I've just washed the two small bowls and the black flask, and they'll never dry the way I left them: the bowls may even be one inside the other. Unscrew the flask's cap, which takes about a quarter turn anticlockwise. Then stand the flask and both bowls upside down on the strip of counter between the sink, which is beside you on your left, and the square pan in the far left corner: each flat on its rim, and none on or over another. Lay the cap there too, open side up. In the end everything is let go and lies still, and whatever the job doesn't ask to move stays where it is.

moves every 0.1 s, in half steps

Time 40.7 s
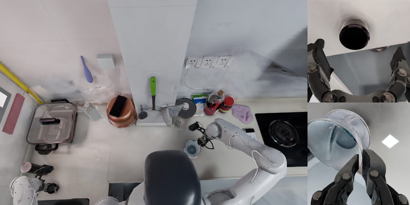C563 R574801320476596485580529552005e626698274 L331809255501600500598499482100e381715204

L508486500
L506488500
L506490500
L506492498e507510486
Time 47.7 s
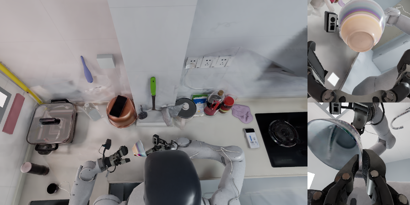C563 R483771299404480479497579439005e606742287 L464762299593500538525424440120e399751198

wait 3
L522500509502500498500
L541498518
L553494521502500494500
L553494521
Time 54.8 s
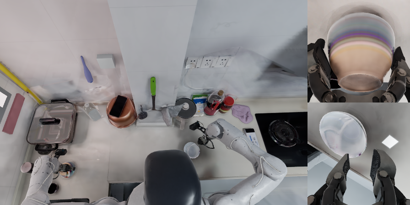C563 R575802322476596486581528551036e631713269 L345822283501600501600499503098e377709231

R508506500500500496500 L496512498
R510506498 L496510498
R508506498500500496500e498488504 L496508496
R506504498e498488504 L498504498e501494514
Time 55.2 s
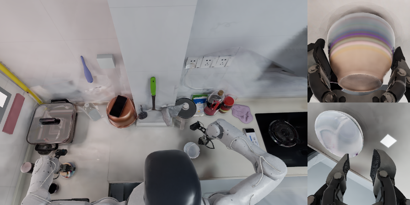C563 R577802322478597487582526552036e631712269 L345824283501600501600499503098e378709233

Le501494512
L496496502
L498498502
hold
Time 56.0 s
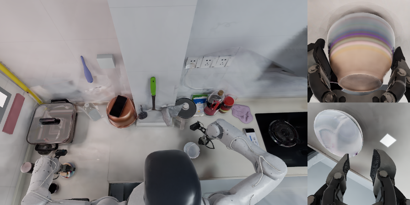C563 R577802322478597487582525552036e631712270 L345824283500600500600500503098e378708234

hold
R492526496 L500502502
R486552493 L500504502
R489560487 L500508500
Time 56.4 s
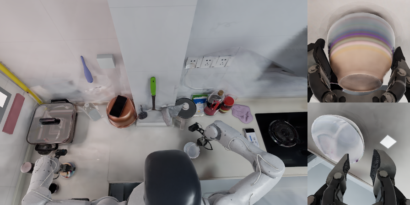C563 R575808321478597487582526552036e630713271 L345824283500600501600500503098e378708235

R493552490 L500508498
R494538492 L500508498
R496532494 L500508498
R500518498500500500464 L500506498498500500523
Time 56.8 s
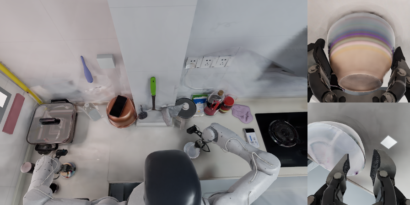C563 R573815320478597487582526552030e629716273 L345826283500600501600500503099e378708236

R502508500498500500464 L500502498498498500523
R504502502500500500476 L500500500498500500520
L500502498500500500505
hold
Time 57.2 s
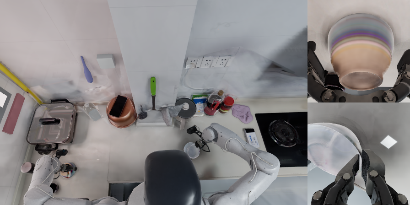C563 R574816320478597487582526552003e629716273 L344826283500600500600500503120e378708236

hold
hold
R498456500 L502456500
R494412498 L506412500
R470392505e513482481 L531396524506498498500
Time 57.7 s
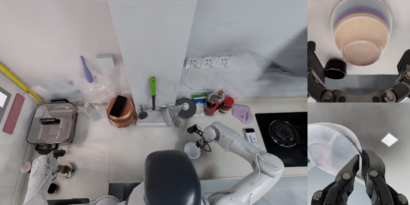C563 R573806318479597485582526551003e630713271 L345816280499600496600501503120e378711225

R450396502e504484494 L554400535508498498500
R462438500 L539438526508500498500e510536450
R486478503 L513478515506500498500e505518480
hold
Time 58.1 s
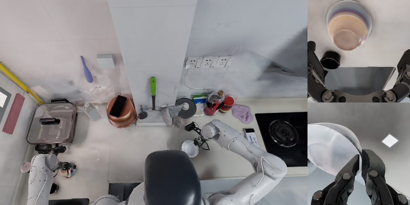C563 R567796318478597486581526552003e631712270 L351806284500600500600500503120e379717215

hold
hold
hold
R480492497496506510498 L526486503504502490500
R456488492489514517498 L552474507509504482500
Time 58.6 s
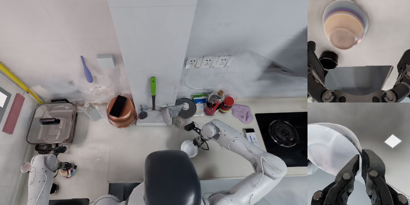C563 R566795318475596485581529550003e630712271 L353805283503600500600497503120e379718214

R446486489489516521498 L563468513513506479500
R446488489489516523498 L563466513513506479500
R447488487487516523498 L561466513511506479500e503494480
R449488487487516521498 L563466513511506477500e503488484
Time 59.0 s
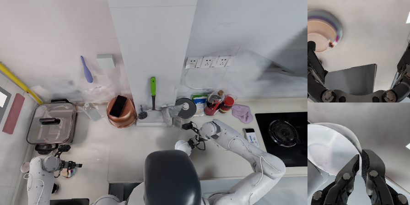C563 R553792315456588480580548536003e630714271 L368797286521597509598479497120e381721208

R448488489487516521498 L562468509511506479500
R446486489487514523498 L562470507511504479500
R446488489487514523498 L564470507511504479500
R446488489487514521498 L564468509511506479500e503484486
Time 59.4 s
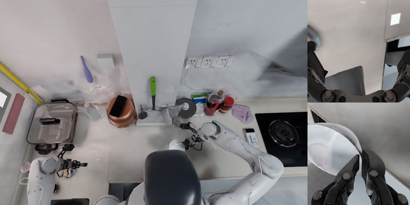C563 R542789313441578478574563522003e630716271 L380791288537592515593464492120e382721205

R447486487485514521498 L564468511513506479500e501478488
R447486485483512523498 L562472507511506479500
R447488485483512523498e496530502 L564474507511506479500
R447488487483512521498e494532504 L564472509511504479500
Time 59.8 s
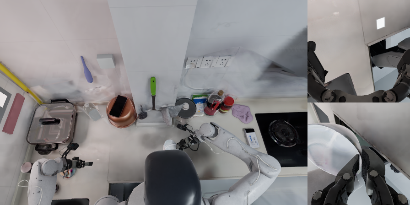C563 R532786311427564476565576507003e629720272 L393785289551583521586451485120e383719202

R445486487483512521498 L566472511513504479500
R447488487481510521498 L566474509515504479500e503488488
R447486485481510523498 L568474509513504477500e500484490
R447488487481510523498 L566476505511506479500
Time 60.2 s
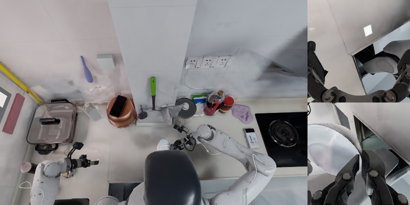C563 R521783308417549474552585492003e627725274 L407780292564572527577440477120e383719200

R445488487481508523498 L568476507513506479500
R445488487481508521498 L568476507513504477500
R445486485481508521498 L568476509513504477500
R447484485481506523498 L568476509515504479500
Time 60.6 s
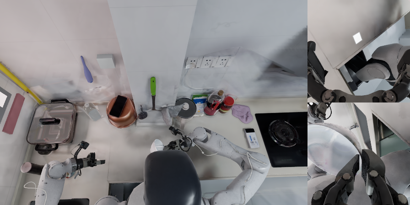C563 R510780306409532474538590477003e624730276 L420775293576558531565431468120e384720199

R447486487479506523498e478544507 L568478507515502477500
R445488487479506521498e476546507 L570478507513502477500
R445486485479504521498 L570478507513504477500
R445484485479504523498 L570476509515504477500
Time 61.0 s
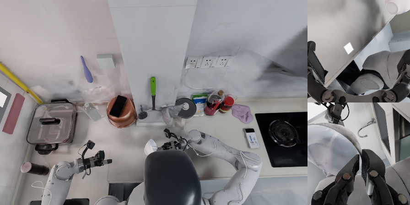C563 R501777304405516474525590465003e620737277 L432771295583543534555426461120e385722198

R445484487479504523498 L568480509515502477500
R445488485479502523498 L570482507515502479500
R455490488483500517498 L572482506515504479500
R466492490487500513498 L572480506515504477500
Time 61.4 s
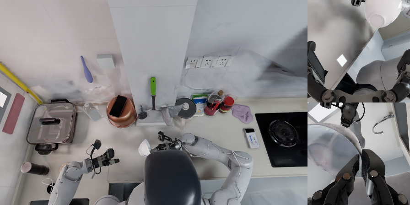C563 R491775301403499475512587452003e614744280 L445767297589526537542423452120e385725199

R482492497494502508498 L544488504509502486500e506528504
R486494497496500506498 L532492504504502490500e508530500
R484492497494500508498 L536488508509500486500
R476490493491500512498e482528495 L542486506511500487500
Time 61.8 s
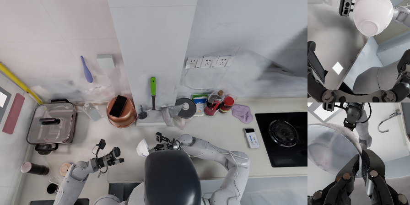C563 R487773301403492475506585447003e611747280 L455764298592513538533423446120e386730201

R476492493489502511498e482530493 L538490504509500488500
R478492493490502509498 L530490503506502490500
R482492495492500508498 L524492503504502490500e514534499
R484492497496500508498 L518492503504500492500e518536495
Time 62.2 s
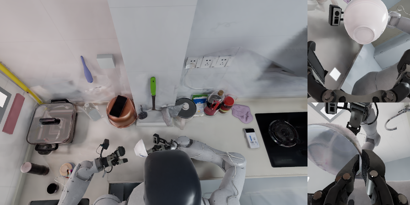C563 R483772300404485477501582442003e608751280 L460763299593505537528423442120e387735201

R486494499496500506498 L514494505504498494500
R488496497496500506498 L514496503
R490494498496500506498 L512496503502500496500
R492494498 L512494503
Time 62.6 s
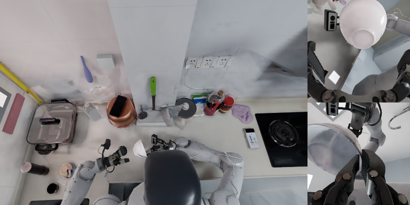C563 R481772299404482477499580440003e606753280 L463762299593502538526424441120e389739201

R492494500498502504498 L510496502502500496500e516528495
R492494500 L510496502e520530493
R496498500 L506496502
hold
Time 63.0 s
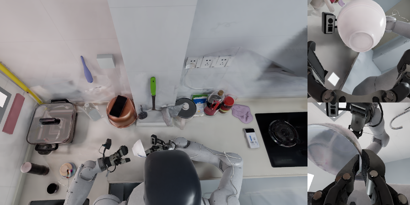C563 R480771299404481478498580439003e605753280 L464762299593501538525424440120e392743201

hold
R498496500
R498496500
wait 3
L520500509502502498500
L541500518
L551496523502502496500
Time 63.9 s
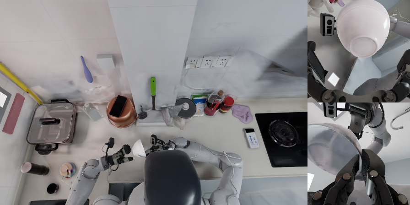C563 R480771299405480478497580439003e605753280 L469762301593500537524424440120e392746203

L553492521
L549494518
L545494516e523538519
L535496514e521534515
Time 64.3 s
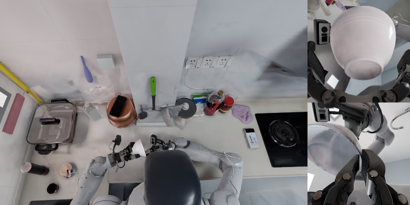C563 R480771299405480478497579439003e605753280 L478762305593499536523424439120e395753207

L531494512
L518496507500500498460
L506496502500500498460
L500498502500500500460
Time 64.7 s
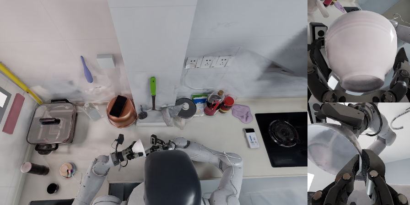C563 R480771299404480478497579439003e605753280 L482761306593499536523424439106e397755209

L500500502500500500460
L500500500500500500460
L500500500500500500460
R500502498498498502534
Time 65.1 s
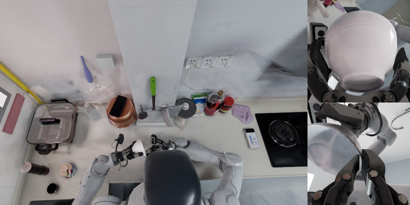C563 R480771299405479478497579439006e606753280 L482761306593499536523424439106e397755209

R502502500498498502534
R530508509500502498526 L473502489
R557510515502502496507 L445502479
R571498516510506491500 L431512475494498508490
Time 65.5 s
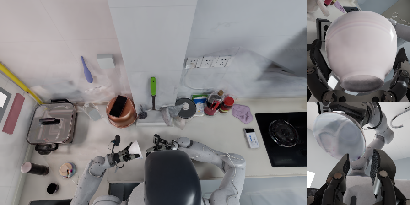C563 R487771300404481478498580440035e610751278 L475762304593499536523424440106e395750206

R571486516519510483500 L433518475489496513490
R571474514523512481500 L435522473485494519490
R571470514523514479500 L437526471483494521490
R570468511523514479500 L439528471483494523490e498458458
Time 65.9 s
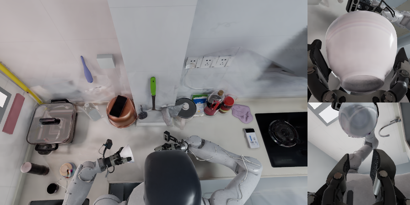C563 R500767302401497485505588453035e623741271 L462767298591516539535421449106e391739198

R570466511523512479500e561450443 L437528473481494525490e504466458
R560472511521510483540e547462446 L437524473481492523490
R550476510517510487540 L437524473483492523490
R538488506511508489540 L437526473481492525490
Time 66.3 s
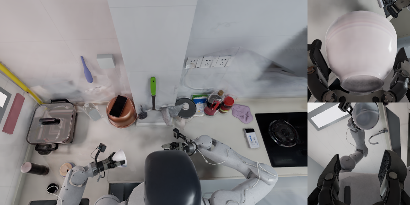C563 R510762303401510492512593464072e632733262 L449773293584537540551423463106e392733191

R530488507510506491540 L437526473481492525490
R526490507508504492540 L437524473481492525490
R524488505508504492528 L437526473481492525490
R524490505508506492513 L437526473481492525490
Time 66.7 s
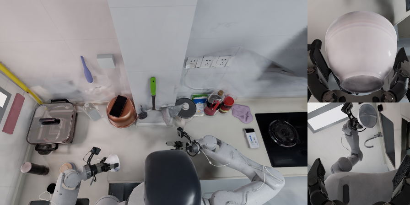C563 R515760304401516496516594470118e635729258 L436778287573557537567429477106e393729186

R524488505508506492500 L437526473481492525490
R526490505508504492500 L437526473483494525490
R526490505508504492500 L437526473483494523490
R516494505504502496500 L437528473481492523490
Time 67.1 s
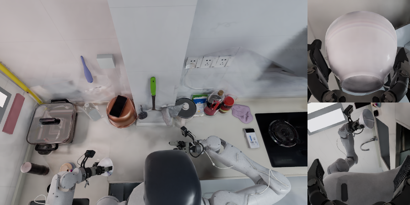C563 R519758305402521500520594474120e638726254 L424784282560573532579440489106e393725184

R506496502 L437528475483492523490
R502500502 L437526473483492523490
L437528473483492523490
L437528473483494521490
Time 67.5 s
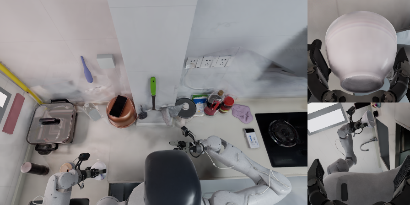C563 R519758305402521500520595474120e638726253 L411790276546585525588453501106e393722184

L437528473483494521490e492478506
L437528473485494521490
L437530473485494519490
L437530473487494517490
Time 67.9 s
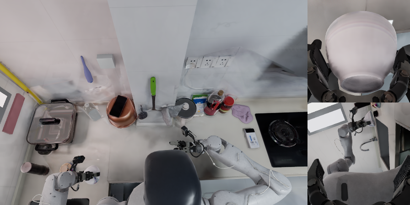C563 R519758305402521500520595474120e638726253 L399796271532593517594466509106e392719185

L439530473487494519490
L439530473487494517490
L441530473487494517490
L439532473489494517490
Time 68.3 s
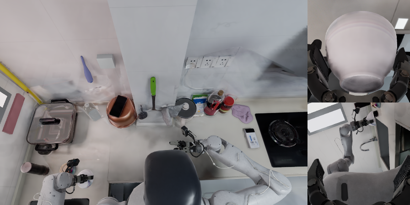C563 R519758305402521500520595474120e638726253 L386802266519598510597480516106e391717186

L441534473489494515490
L441534473489494513490e498512506
L441534473491494514490e498516506
L443534477493494512490
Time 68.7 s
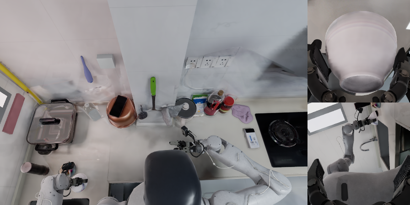C563 R519758305402521500520595474120e638726253 L374809260508600504597491521106e390718187

L443534475493494512490
L465520486496498508490
L476516491498498506490
L476518491498498506490
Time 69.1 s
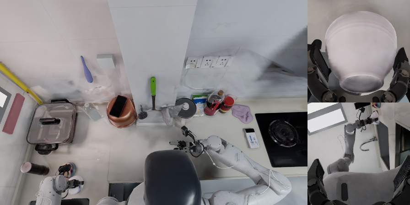C563 R519758305402521500520595474120e638726253 L367814257502600501597497523106e389718189

L479522489e500516504
L484522495e500518504
L492524498
L494524498
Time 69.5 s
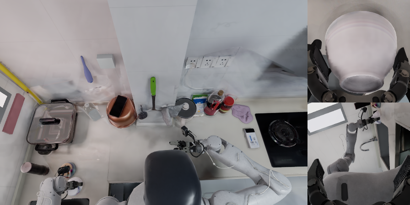C563 R519758305402521500520595474120e638726253 L364818256501600500597499524106e389720189

L498520500500500502490
L498516502
L498514502
L496512500
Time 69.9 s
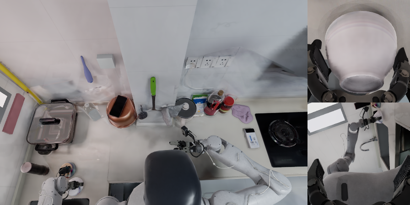C563 R519758305402521500520595474120e638726253 L364822256501600500597499524106e388721191

L498510500
L498510502
L498510502
L498508500
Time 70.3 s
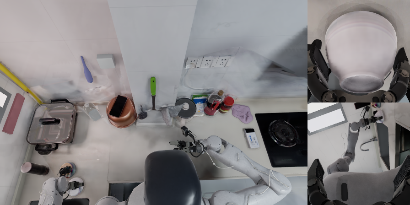C563 R519758305402521500520595474120e638726253 L364824256501600500597499524106e388721192

L498504500
hold
L498498504
hold
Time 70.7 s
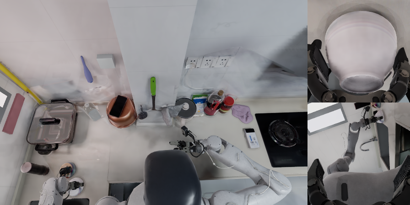C563 R519758305402521500520595474120e638726253 L364825256501600500597499524106e388722192

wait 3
L500504500
L500508500
L500510500
L500510500
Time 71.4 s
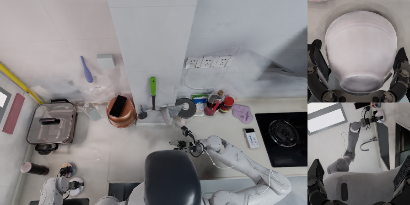C563 R519758305402521500520595474120e638726253 L363826256501600501597499524106e387722192

L500506500498500500515
L500504498498500500515
L502462500500500500514
L504426498
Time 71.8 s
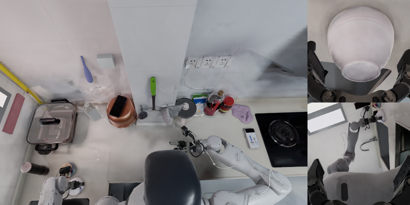C563 R519758305402521500520595474120e638726253 L363821256500600500597500524120e388721191

L513408513504500496500
L521410519506500494500
L533418530510500491500
L542426538513500487500
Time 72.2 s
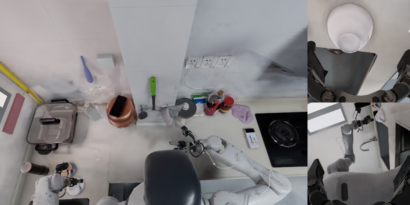C563 R519758305402521500520595474120e638726253 L369804261506600505597493524120e391720187

L546430542513500485500
L546428544513500485500
L546430544513500487500e496486502
L546430544513500487500e494482504
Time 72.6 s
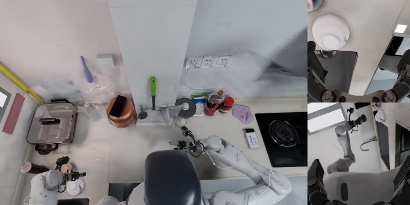C563 R519758305402521500520595474120e638726253 L378790270517597514595480523120e391720186

L527460523506500492500
L508488506
hold
L502502496
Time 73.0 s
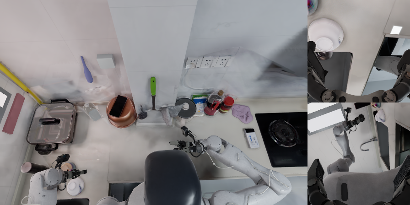C563 R519758305402521500520595474120e638726253 L380786272519597516595478522120e390718187

L502500496
hold
hold
hold
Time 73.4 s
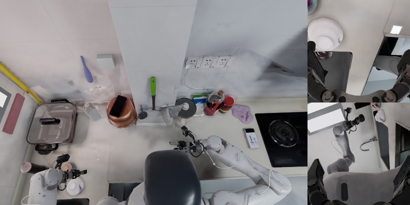C563 R519758305402521500520595474120e638726253 L381786272519597516595477522120e390718187

hold
hold
hold
hold
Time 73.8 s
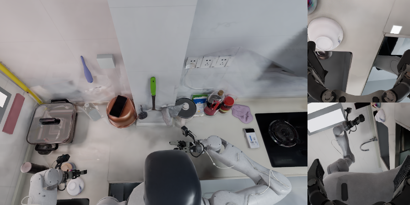C563 R519758305402521500520595474120e638726253 L381786272519597516595477522120e390718187

hold
hold
hold
hold
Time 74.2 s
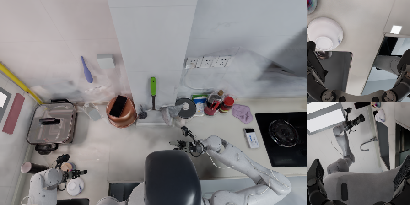C563 R519758305402521500520595474120e638726253 L381786272519597516595477522120e390718187

done
